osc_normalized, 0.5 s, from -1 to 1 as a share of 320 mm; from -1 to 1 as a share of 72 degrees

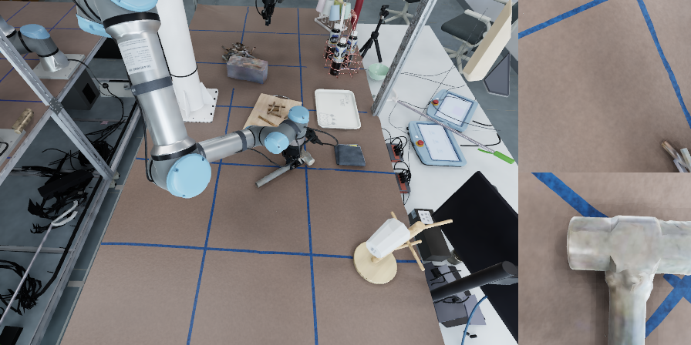R 519 -403 19, 0 0 -100, 61 -79 0, 26. L 386 521 205, 0 0 -100, -41 -91 0, 21. Camera 409 -1132 990, -2 57 -82, 100 5 0

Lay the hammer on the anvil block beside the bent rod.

[-0.062, 0.190, 0.222, 0.000, -0.004, 0.180, 1.00, 0.000, 0.000, 0.000, 0.000, 0.000, 0.000, 0.49]
